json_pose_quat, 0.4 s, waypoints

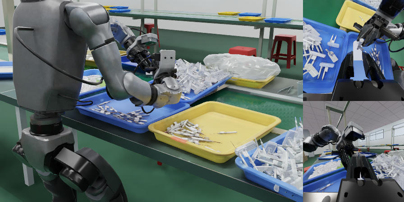R 308 -101 162, 51 78 37, 85 -51 -8, 3. L 304 -84 125, -6 -77 -63, -96 -12 24, 20. Camera -565 -816 395, 73 61 -32, 64 -77 0
{"right": {"position": [0.308, -0.101, 0.162], "rotation": [0.426, -0.505, -0.248, -0.708], "gripper": 0.003}, "left": {"position": [0.304, -0.084, 0.125], "rotation": [0.356, 0.708, -0.561, 0.239], "gripper": 0.020}}

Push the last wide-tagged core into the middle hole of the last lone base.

{"right": {"position": [0.306, -0.103, 0.150], "rotation": [0.428, -0.508, -0.248, -0.705], "gripper": 0.000}, "left": {"rotation": [0.356, 0.709, -0.560, 0.238], "gripper": 0.000}}
